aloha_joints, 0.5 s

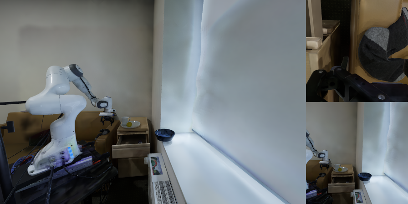R joints 80 41 -43 -121 55 140 -48, 442 338 258, -5 7 -100, -71 70 9, 88. Camera -118 -785 702, 78 61 -13, 62 -79 2
[1.403, 0.711, -0.743, -2.107, 0.954, 2.449, -0.837, 0.99]

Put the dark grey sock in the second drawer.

[1.414, 0.794, -0.740, -1.998, 0.921, 2.411, -0.736, 1.00]
